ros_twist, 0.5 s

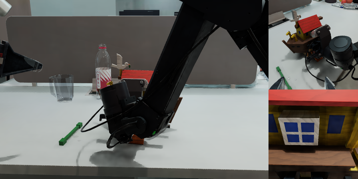R 418 -3 58, 96 -15 -22, -15 -99 1, 13. L 241 205 232, 64 -71 -29, -74 -67 -1, 49. Camera -223 -18 306, 96 4 -26, 4 -100 0

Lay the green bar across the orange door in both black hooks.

right_twist: {linear: {x: -0.010, y: 0.000, z: 0.002}, angular: {x: 0.00, y: 0.00, z: -0.01}}
right_gripper: {position: 0.028}
left_twist: {linear: {x: 0.072, y: -0.008, z: -0.149}, angular: {x: 0.21, y: 0.41, z: 0.54}}
left_gripper: {position: 0.037}
